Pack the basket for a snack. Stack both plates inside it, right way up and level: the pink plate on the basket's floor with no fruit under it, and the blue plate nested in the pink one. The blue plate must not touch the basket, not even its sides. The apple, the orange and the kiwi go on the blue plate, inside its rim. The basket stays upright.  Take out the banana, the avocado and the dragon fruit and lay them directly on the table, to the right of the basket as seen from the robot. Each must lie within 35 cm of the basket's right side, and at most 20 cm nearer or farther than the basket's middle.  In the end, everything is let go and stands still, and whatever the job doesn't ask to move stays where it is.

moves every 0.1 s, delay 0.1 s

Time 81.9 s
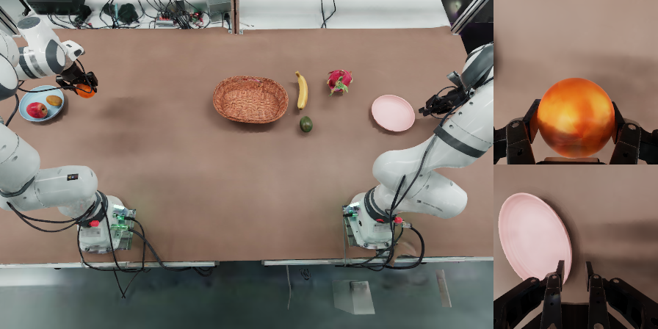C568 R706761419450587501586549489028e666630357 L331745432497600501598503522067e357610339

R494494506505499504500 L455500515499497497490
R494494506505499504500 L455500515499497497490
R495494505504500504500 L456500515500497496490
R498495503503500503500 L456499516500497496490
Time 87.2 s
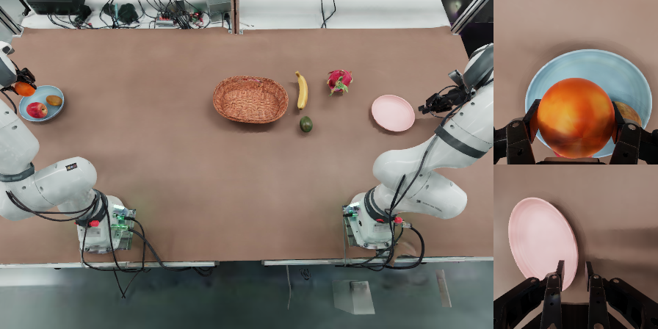C568 R705760421447585505584553492028e667630357 L259755441499600500590501544067e330635361

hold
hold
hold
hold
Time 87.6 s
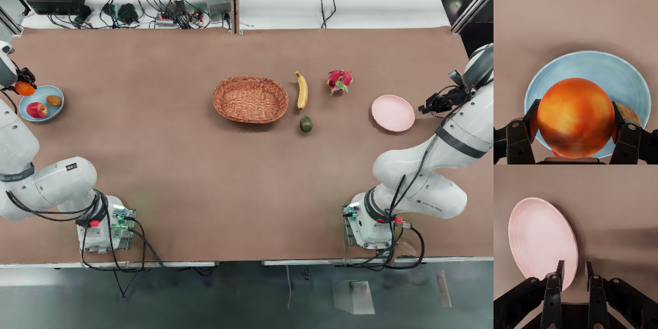C568 R705760421447585505584553492028e667630357 L259755441499600500590501544067e330635362

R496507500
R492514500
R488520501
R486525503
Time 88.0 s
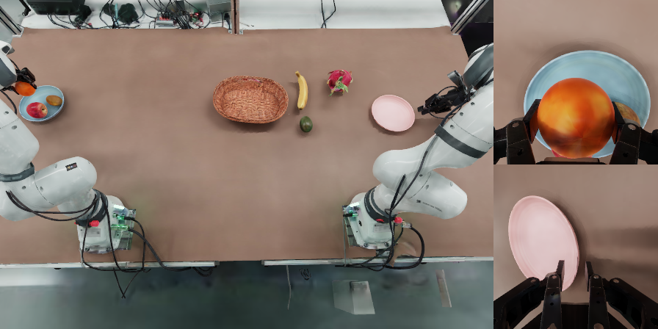C568 R704761420447584504584554492028e667630357 L259755441500600500590500544067e330635362

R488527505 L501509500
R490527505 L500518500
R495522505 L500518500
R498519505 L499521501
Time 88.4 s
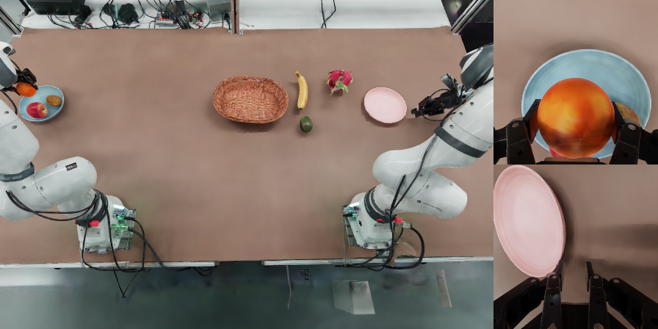C568 R699765420446584504584554491028e666630358 L260757441500600499590500544067e329636362

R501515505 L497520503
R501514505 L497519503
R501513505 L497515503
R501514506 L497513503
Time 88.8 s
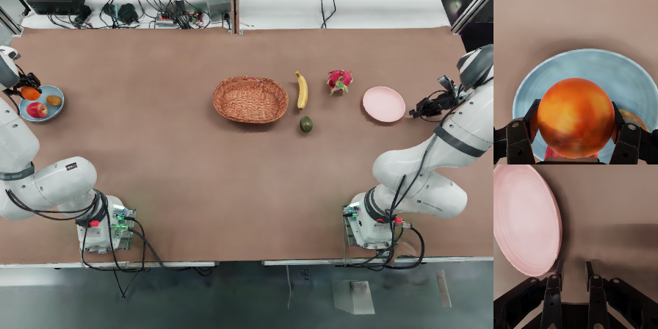C568 R698767420446584503584554491028e666631358 L260763441501600498590500544067e328638364

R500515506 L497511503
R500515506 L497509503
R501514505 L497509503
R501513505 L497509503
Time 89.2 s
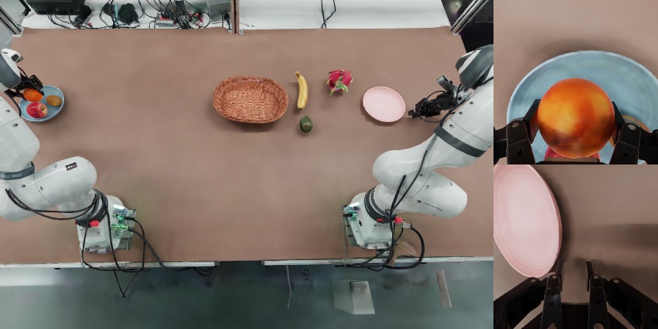C568 R698768420446584504584554491028e666631359 L260766441501600498590500544067e328640364

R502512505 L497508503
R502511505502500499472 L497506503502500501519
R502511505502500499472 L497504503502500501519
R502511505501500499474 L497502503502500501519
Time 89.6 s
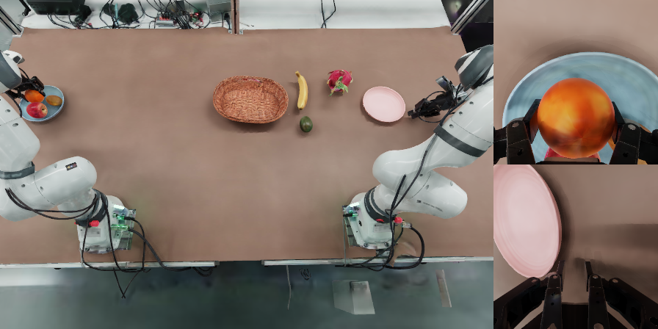C568 R698768420446584504584554491018e666631359 L260768441501600499590500544071e327641365

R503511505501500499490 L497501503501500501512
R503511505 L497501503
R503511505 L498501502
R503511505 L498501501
